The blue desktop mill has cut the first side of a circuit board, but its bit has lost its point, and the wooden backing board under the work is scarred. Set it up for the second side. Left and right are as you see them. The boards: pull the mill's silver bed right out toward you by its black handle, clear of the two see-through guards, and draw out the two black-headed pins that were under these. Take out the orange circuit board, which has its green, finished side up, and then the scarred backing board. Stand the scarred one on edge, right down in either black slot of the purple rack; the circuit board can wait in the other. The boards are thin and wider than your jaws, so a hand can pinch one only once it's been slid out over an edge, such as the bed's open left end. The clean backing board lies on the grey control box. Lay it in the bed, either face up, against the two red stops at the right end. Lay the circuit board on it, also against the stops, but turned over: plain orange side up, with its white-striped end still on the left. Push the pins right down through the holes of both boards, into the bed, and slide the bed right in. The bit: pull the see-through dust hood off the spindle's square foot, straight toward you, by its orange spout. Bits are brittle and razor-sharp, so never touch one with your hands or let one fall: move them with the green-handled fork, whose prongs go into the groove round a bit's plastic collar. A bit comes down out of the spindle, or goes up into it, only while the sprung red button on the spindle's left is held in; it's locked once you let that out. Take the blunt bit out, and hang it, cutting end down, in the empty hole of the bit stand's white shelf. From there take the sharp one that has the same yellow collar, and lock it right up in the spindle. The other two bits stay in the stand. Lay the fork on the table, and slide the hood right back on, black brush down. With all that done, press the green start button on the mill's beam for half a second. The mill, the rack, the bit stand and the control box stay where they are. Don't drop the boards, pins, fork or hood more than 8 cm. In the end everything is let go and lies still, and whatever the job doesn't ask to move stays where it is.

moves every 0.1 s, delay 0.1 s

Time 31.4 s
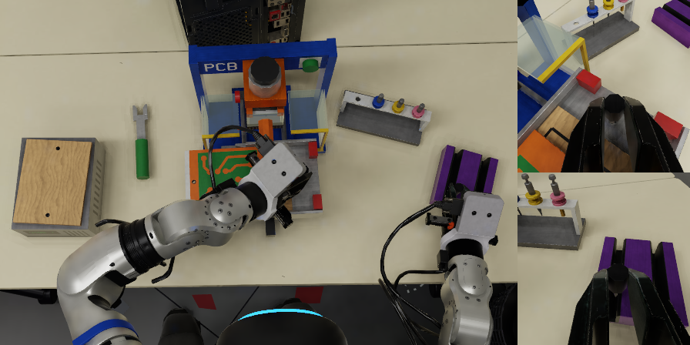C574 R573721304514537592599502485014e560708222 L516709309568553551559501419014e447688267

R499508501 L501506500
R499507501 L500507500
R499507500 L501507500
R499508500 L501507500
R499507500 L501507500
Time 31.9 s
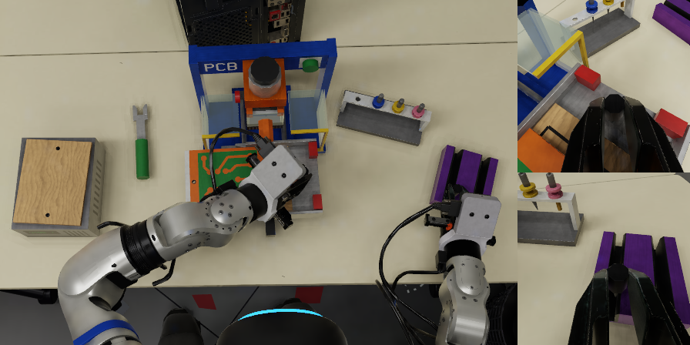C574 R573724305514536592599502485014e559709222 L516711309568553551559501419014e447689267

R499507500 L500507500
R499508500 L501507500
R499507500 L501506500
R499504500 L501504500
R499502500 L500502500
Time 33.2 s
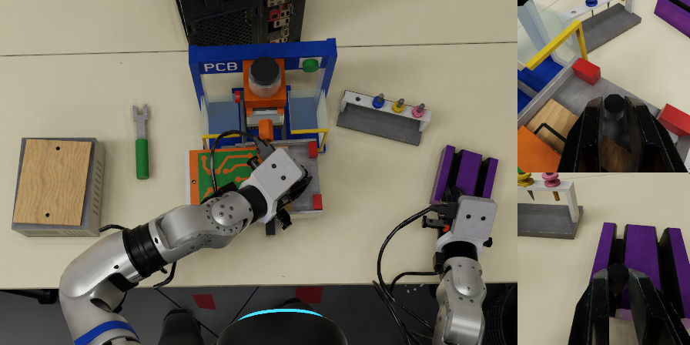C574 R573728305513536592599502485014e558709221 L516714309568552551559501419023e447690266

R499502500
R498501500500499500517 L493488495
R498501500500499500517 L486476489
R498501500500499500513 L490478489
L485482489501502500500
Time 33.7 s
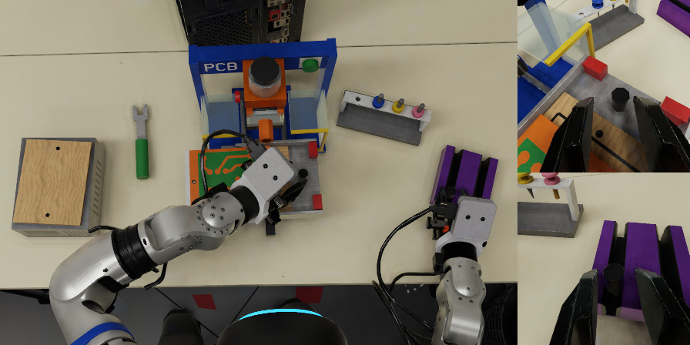C574 R573728305513536592599502485028e558709221 L512709308567553552560503420031e444688265

L474485491503501501500
L469485490503501501500
R498494494 L470487489504502501500
R498487489 L468488490504501501500
R497480485 L464488492506500502500
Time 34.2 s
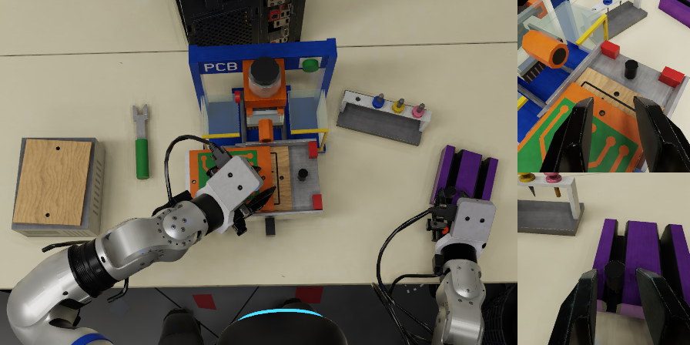C574 R573728303513537592599501486029e558709220 L499704304566553553560507420031e434682257

R498482490 L476489494505501501500
R496481490504496495500 L476491496510502505500
R494479488508492491500 L471493497515502508500
R492478490511488487500 L469496498519501512500
R491478495513486486500 L479494500521503512500
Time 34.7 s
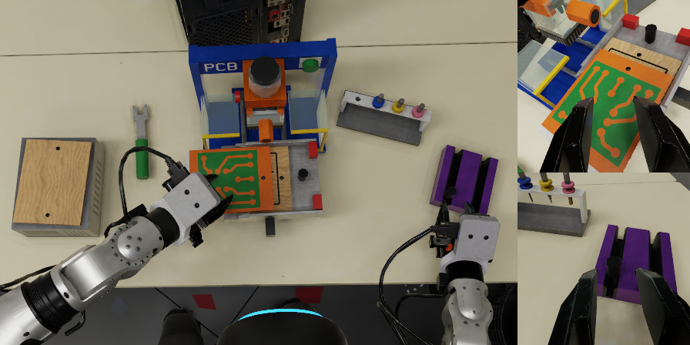C574 R571721297509532594600496492029e559706213 L485702301561553559558521422031e425675245

R490482497513486485500 L485495501522503512500
R491486496513486485500 L485499501522502512500
R491487496513487486500 L487500501522502513500
R491487494513487486500 L488500501521502514500
R491488494512487486500 L488502500520502514500
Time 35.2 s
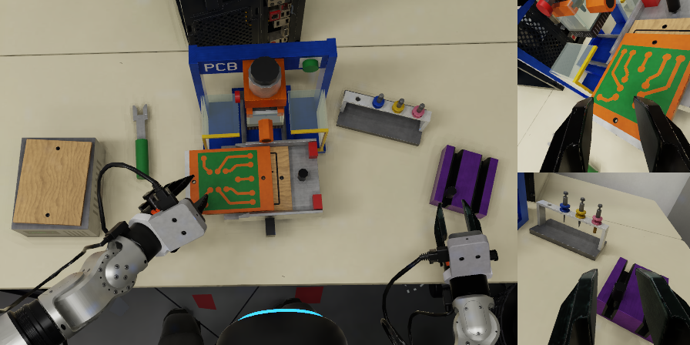C574 R568714295493512599596474510029e559704208 L477702301553543573549555432031e423671237

R491488494512487486500 L487505499520501514500
R493489494512487486500 L487506499519501514500
R494488494512487485500 L486506500519501515500
R493487494512487485500 L486506499519501515500
R492487494512487486500 L485507499519501515500
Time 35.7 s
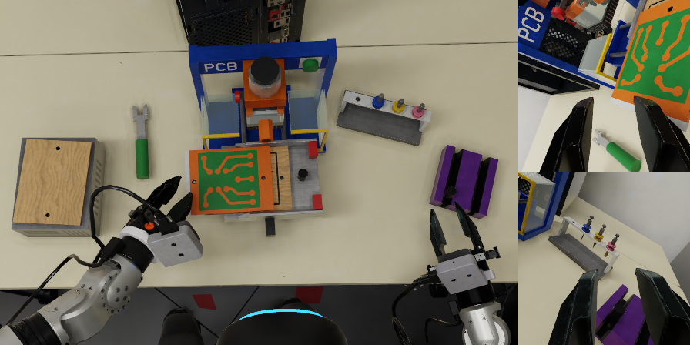C574 R565710293473499596584451523029e560703208 L472702301546530583534581452031e423671234

R492488494512487486500 L485507498519501515500
R491488495512487486500 L486507498519501514500
R490488495512487486500 L487508497518502514500
R489487495512488486500 L487509497518502515500
R487487495512488486500 L490514495518501515500
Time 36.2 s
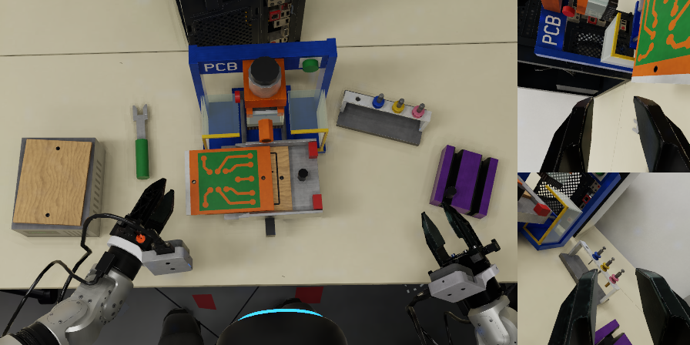C574 R560706292451491587565430529029e563703213 L466703301543513589514597479031e423674232

R485487495512488486500 L494518494518501515500
R482487496512487486500 L505527492512501511500
R479487497512487486500 L515534491507501509500
R487491498508492492500 L513525492502501505500
R482491499508492492500 L505515494500500504500
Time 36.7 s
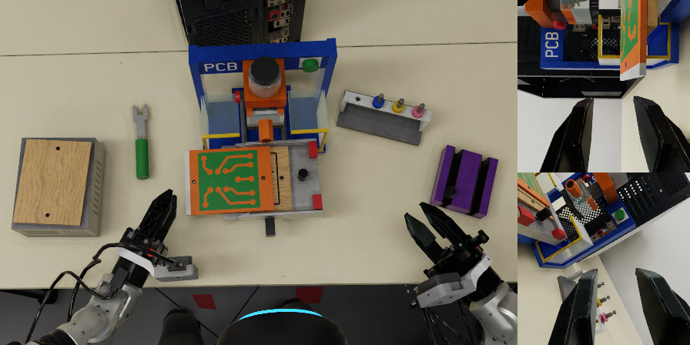C574 R553700292432489573542413526029e566703219 L469711299543500590500600500031e425685231

R475489500509490490500 L500508495
R469486501511488488500 L500506496
R472488500509489489500 L500505496
R477490500507491491500 L500505496
R486493500505495495500 L500505496
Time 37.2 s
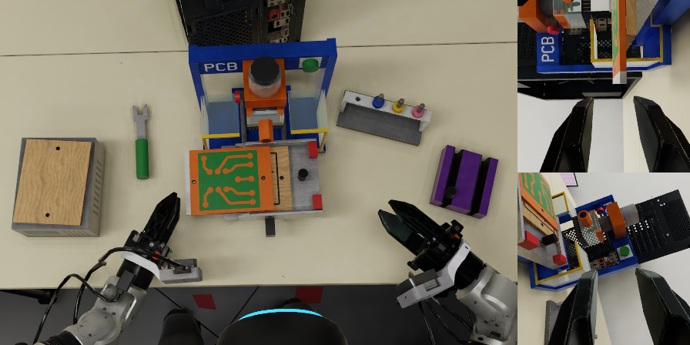C574 R542696292420492560524405519029e566704224 L469713299542500591498600501031e426687231

R489494500504496497500 L500505496
R489493501504496497500 L500505496
R489493501504496497500 L500504496
R491494501503497497500 L500503497
R492495501503497498500 L500501498
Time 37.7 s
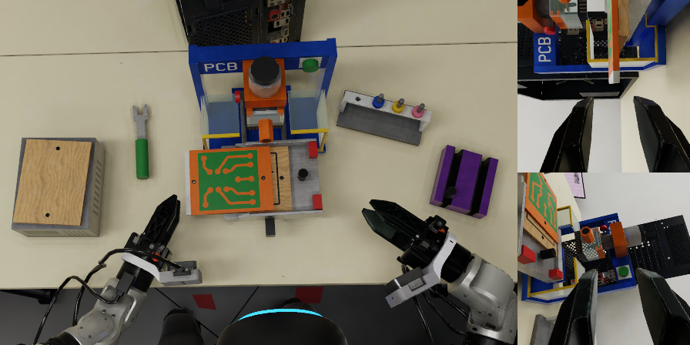C574 R537694292416495554515402515029e567704226 L469714298542502591497600500031e426687231

R492494501503497498500
R492494501503497498500
R493494500502497499500
R496495501
R499496501
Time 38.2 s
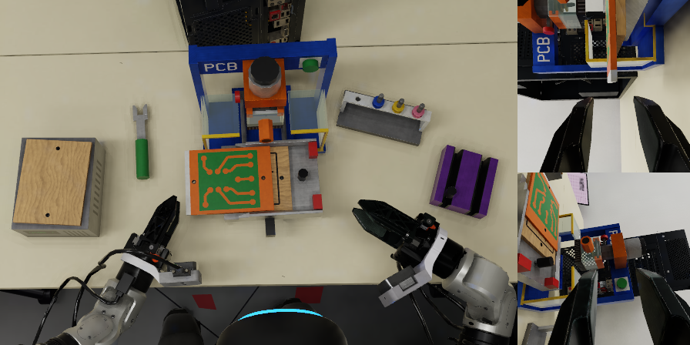C574 R534693292413498550509401512029e567704228 L469714298542502591497600499031e426687231

R500496501
R501496501
R501496501
R501496501
R501496501
R501496501
R501496501 L508500503
R501497501 L515500506
R501497501 L520500508501500500500
R501497501 L520501508
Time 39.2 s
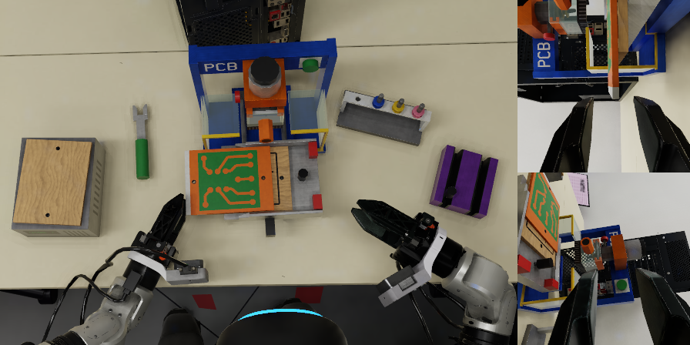C574 R533692292413498549509401512029e567704228 L472714299543501590498600500031e427689232

R501497501 L513501505
R501497501 L505501502
R500497501 L501500500500500500469
R500498501 L501499500501500500469
R500498501 L501499500501500500483
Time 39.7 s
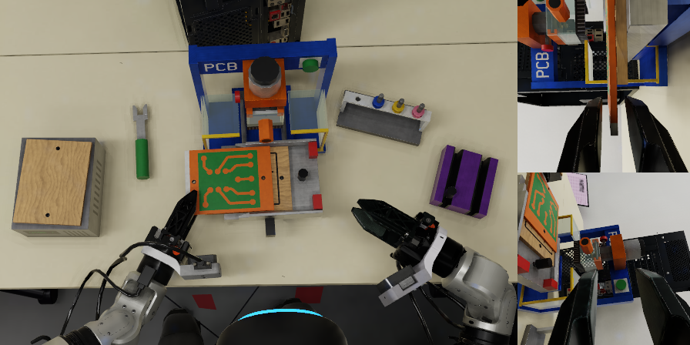C574 R533692293413497549510401512029e567704228 L476714301543501590497600500011e429693234

R500498500 L501501500
hold
R500498500
hold
R500498500
hold
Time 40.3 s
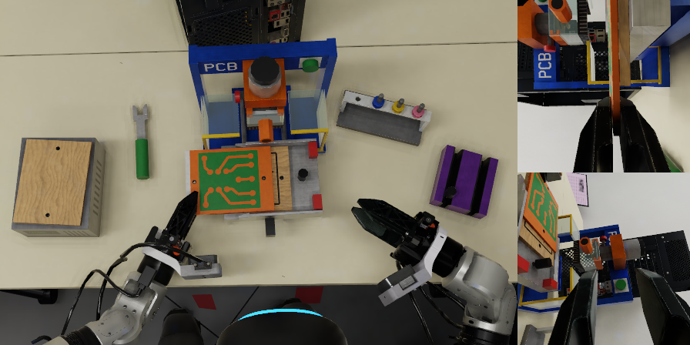C574 R533692293413497549510401512029e567704229 L476714301543500590497600501004e429692233

hold
L498491499
L495482497
L483478490499497499496
L475478485501494497496
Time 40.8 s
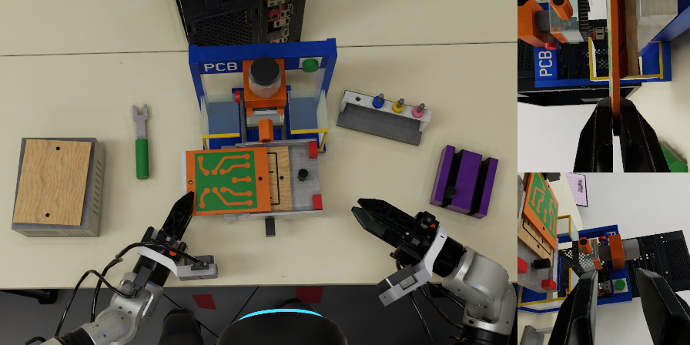C574 R533692293413497549510401512029e567704229 L474712299542503591495600499004e427689232

L474481487502493497496
L472482488503491498496
L468485486503489498496
L464488484503488498496
L476489491503492498496
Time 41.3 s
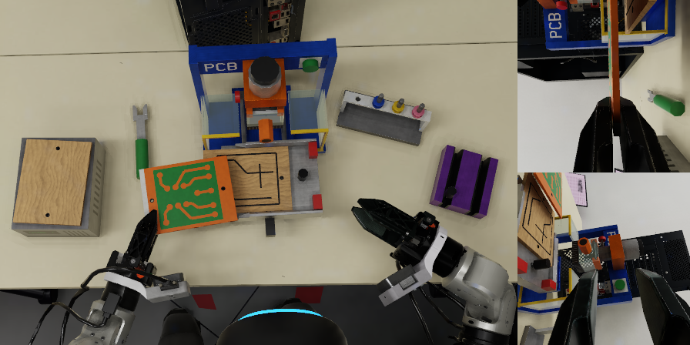C574 R533692293413496549511401512029e567704229 L461708291530504595496600497004e424678226

L475490492503491499496
L470491490502489499496
L462494487500487500496
L474493492501491499496
L472496497502491499496
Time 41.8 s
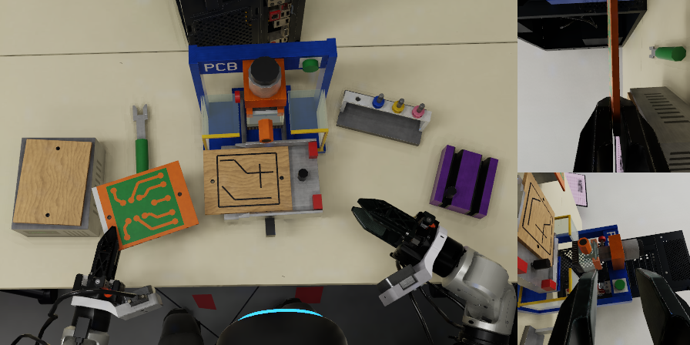C574 R533692293413496549511401512029e567704229 L448706285515504599496600497004e423668224

L465499499502489499496
L457502498501486500496
L469501499501490500496
L468502501501490500496
L466503502501490501496
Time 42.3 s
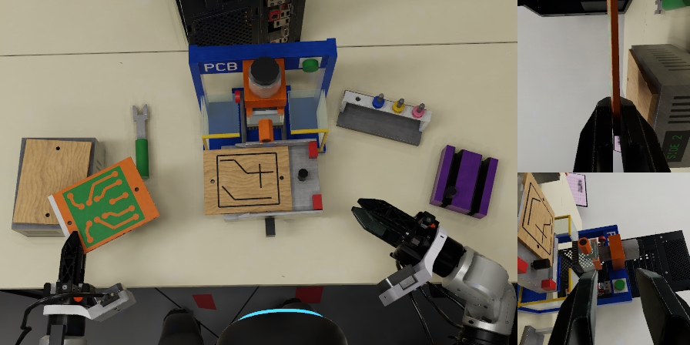C574 R533692293413496549511401512029e567704229 L435706284500502600497600498004e423665225

L464504502500489501496
L469504502500490500496
L478502501501493500496
L482503501501495501496
L485503501500496501496
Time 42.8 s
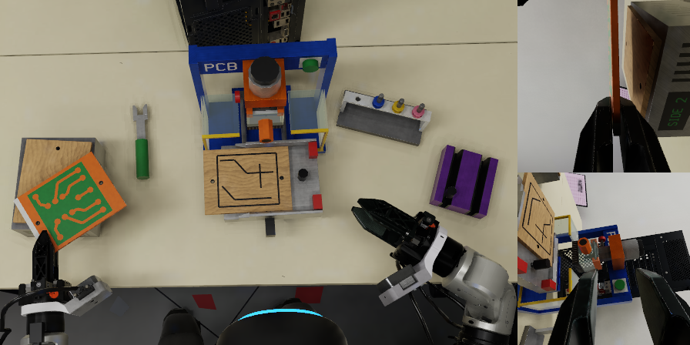C574 R533692293413496549511401512029e567704229 L424708285488502599497600498004e423666224

L485504501500497501496
L487503500
L488503500501498501496
L489503500
L489503500500498501496
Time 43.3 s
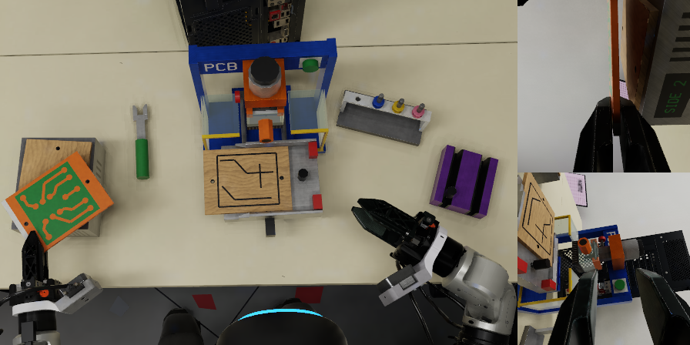C574 R533692293413496549511401512029e567704229 L419709285485502599498600498004e423668224

L489503500
L492502500
L495500500
L497499500
L497499500
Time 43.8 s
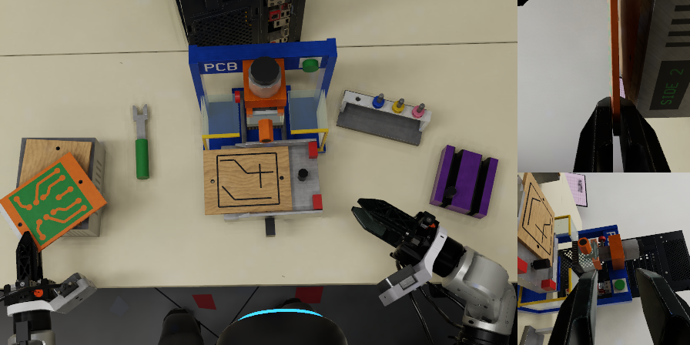C574 R533692293413496549511401512029e567704229 L417711285484502599498600498004e423670223

L497498500
L497499499
L497499500
L497498500
L497498500
L497499499
L496499499
L496498500
L497499500
L497498500
L497498499
L497499499
L496498500
L496498500
L496498500
L497498500
L497498500
L497498500
L496498500
L496498500
L497498500
L498501500
L498505500
L499508500
L498509499
L498505499
L497501499
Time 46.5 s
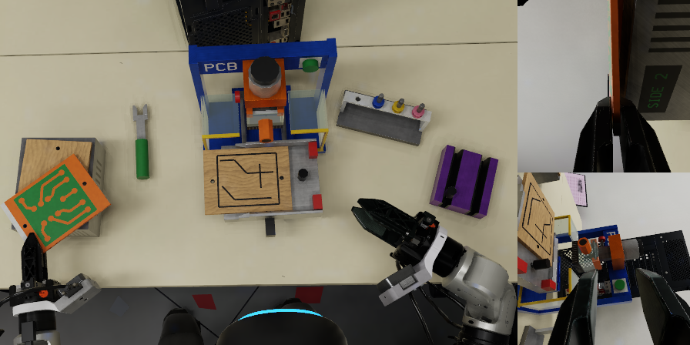C574 R533692293413496549511401511029e567704229 L418714285484502599499600498004e423673222

L497500500
L497500500
L496500500500500501526
L496500499500500501526
L497500499500500501519
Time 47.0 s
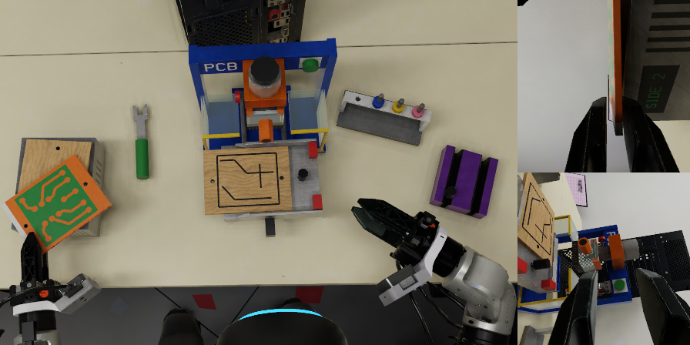C574 R533692293413496549511401511029e567704229 L418714285484501599498600498018e423673222

L497499499
L497499499
L497499499
L497499499
L496500499
L496499499
L493500486
L490499474
L497498469500502501500
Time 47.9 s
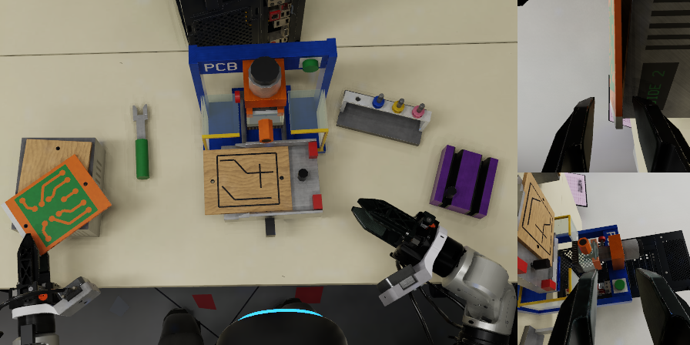C574 R533692293413496549511401511029e567704229 L417714283484501599499600499029e423673222

L505497470501505501500
L522496480501511501500
L534497489500515501500
L536498494500515501500
L537498499499516501500
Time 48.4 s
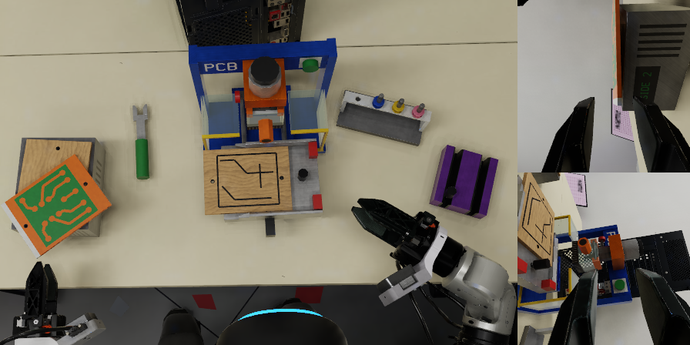C574 R533692293413496549511401511029e567704229 L423713274495500600498600500029e423670220

L538497504499519501500
L528498504498514501500
L525497510499515501500e500498502
L527496516498517501500e500499504
L520496514500514501500
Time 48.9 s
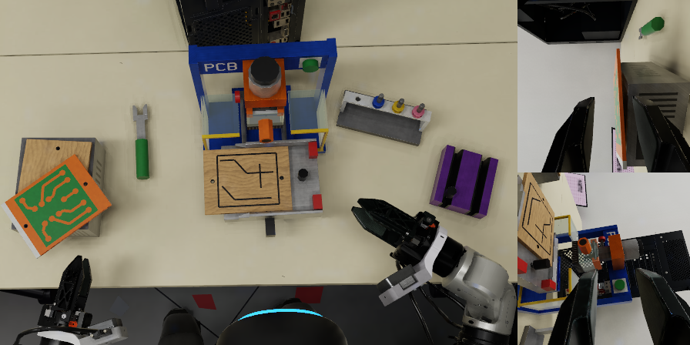C574 R533692293413496549511401511029e567704229 L438711277522501598498600500029e423669222

L521496515500514501500
L524495518500517501500
L519496514500513501500
L520498514499514501500
L524497518499516501500
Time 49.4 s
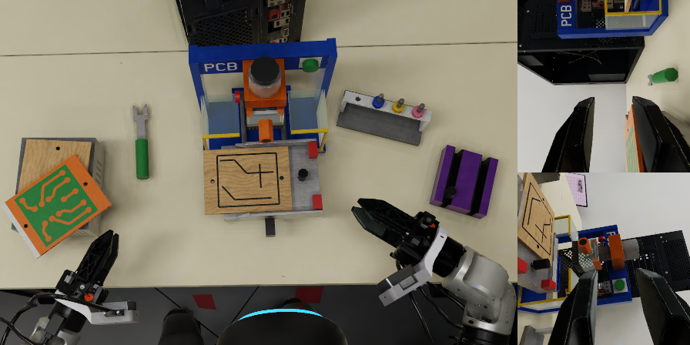C574 R533692293413496549511401511029e567704229 L449708285544499590497600502029e423670225

L519496515500513501500
L520501513498511501500
L525504516498511501500
L525503516499510500500
L523510511499505501500
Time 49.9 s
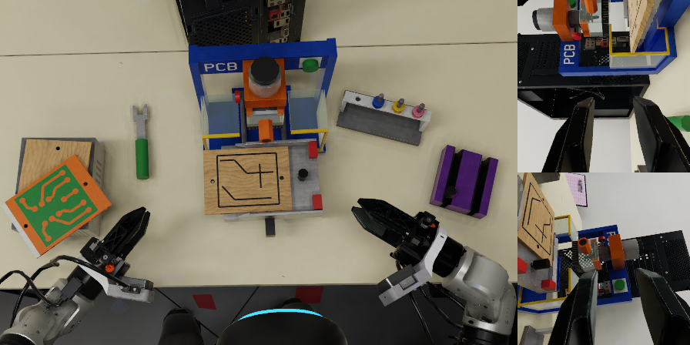C574 R533692293413496549511401511029e567704229 L460707293562499578498600503029e423676229

L522513509
L521511510
L513506507
L510505505
L510504505
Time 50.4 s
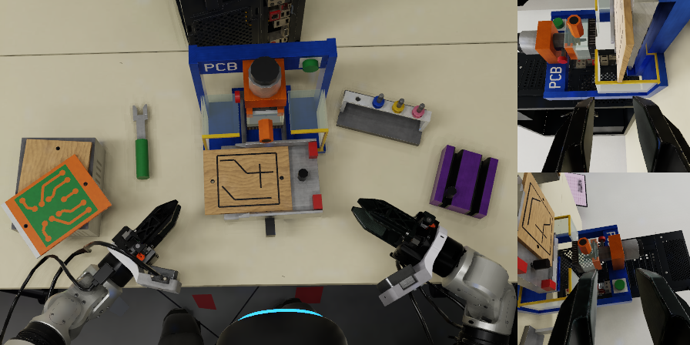C574 R533692293413496549511401511029e567704229 L470712296565501576497600502029e425685231

L511503505
L509502504
L507502504
L506501504
L506501504
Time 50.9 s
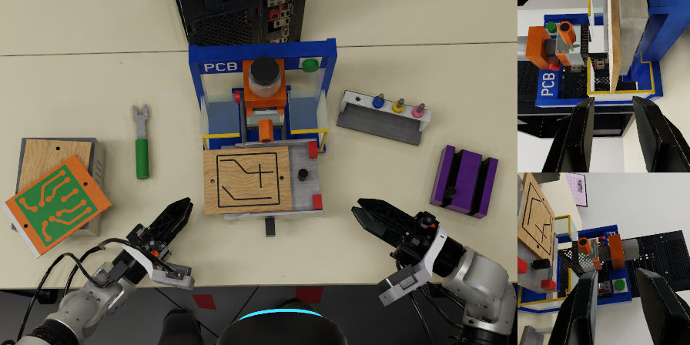C574 R533692293413496549511401511029e567704229 L474715298565501576497600501029e427689232

L505502504
L504501504
L501500504
L499499503
L499498503
